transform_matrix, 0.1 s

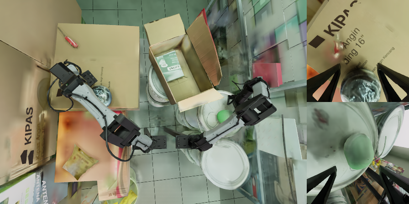R 209 -436 955, -57 6 -82, -82 7 57, 98. L 336 490 1112, 30 24 -92, 64 -77 1, 85. Camera 148 187 1840, 12 -9 -99, 0 -100 9
right matrix: -0.093 -0.816 -0.571 0.209 -0.996 0.071 0.061 -0.436 -0.009 0.574 -0.819 0.955; gripper: 0.098
left matrix: 0.708 0.639 0.300 0.336 0.592 -0.769 0.239 0.490 0.384 0.009 -0.923 1.112; gripper: 0.085

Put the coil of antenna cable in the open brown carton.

right matrix: -0.092 -0.816 -0.571 0.209 -0.996 0.070 0.061 -0.436 -0.010 0.574 -0.819 0.955
left matrix: 0.715 0.645 0.270 0.336 0.605 -0.764 0.222 0.483 0.350 0.005 -0.937 1.088; gripper: 0.084
